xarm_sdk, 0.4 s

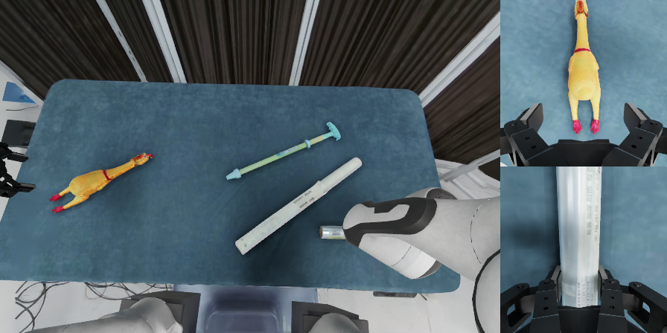R 295 -368 24, 0 0 -100, -100 -6 0, 34. L 348 577 202, 19 -29 -94, -83 -55 0, 85. Camera 144 -19 844, 38 4 -92, 8 -100 -1
right.set_servo_cartesian([294.8, -367.7, 23.6, 179.8, 0.0, -86.4])
right.set_gripper_position(336)
left.set_servo_cartesian([348.2, 577.2, 202.2, 179.9, -20.0, -56.6])
left.set_gripper_position(848)

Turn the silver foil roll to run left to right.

right.set_servo_cartesian([294.6, -367.1, 25.7, 179.9, 0.2, -86.4])
right.set_gripper_position(643)
left.set_servo_cartesian([348.0, 577.0, 202.3, 179.9, -20.0, -56.6])
left.set_gripper_position(850)
